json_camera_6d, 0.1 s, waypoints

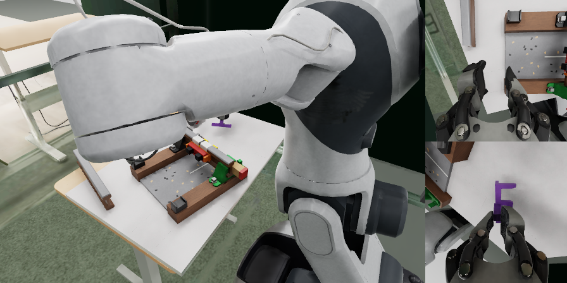R 40 -101 1181, -8 99 14, 7 -13 99, 11. L -216 33 761, -34 47 82, 75 -39 53, 29. Camera 698, 0 -80 -60
{"right": {"position": [0.040, -0.101, 1.181], "rotation": [-0.994, -0.092, 0.062, 0.074, -0.131, 0.989], "gripper": 0.011}, "left": {"position": [-0.216, 0.033, 0.761], "rotation": [-0.568, -0.794, 0.218, 0.751, -0.391, 0.532], "gripper": 0.029}}

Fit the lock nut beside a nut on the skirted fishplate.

{"right": {"position": [0.036, -0.103, 1.148], "rotation": [-0.977, -0.181, 0.111, 0.113, 0.000, 0.994], "gripper": 0.000}, "left": {"position": [-0.216, 0.033, 0.761], "rotation": [-0.567, -0.794, 0.222, 0.753, -0.389, 0.531], "gripper": 0.029}}
